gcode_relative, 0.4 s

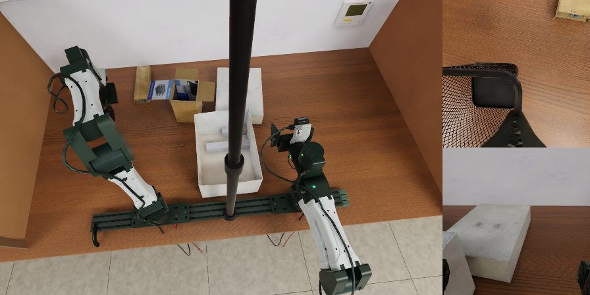R 240 -217 188, 99 12 -8, 12 -99 -5, 93. L 379 409 213, 35 18 -92, 19 -97 -12, 2. Camera -190 34 890, 46 -3 -89, -9 -100 -2

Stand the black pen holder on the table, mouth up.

T2 G91 G1 X-3.5 Y43.9 Z-37.4 A-2.7 B1.7 C2.1 S0.0
